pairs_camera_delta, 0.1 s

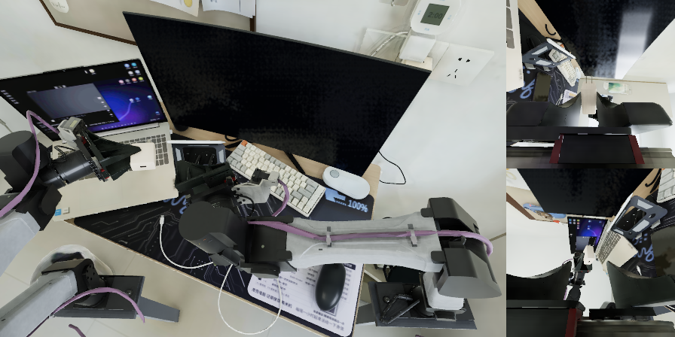R -125 14 537, -29 -72 63, 22 59 77, 74. L -269 -35 599, 74 -47 48, 16 -56 -81, 29. Camera 717, -2 -54 -84

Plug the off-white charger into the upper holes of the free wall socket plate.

R: position x=-26 y=+5 z=+0 rotation rx=+1.1 ry=-2.4 rz=+4.5 grip=-1 | L: position x=+7 y=-5 z=-9 rotation rx=-1.3 ry=+1.3 rz=-3.7 grip=-29
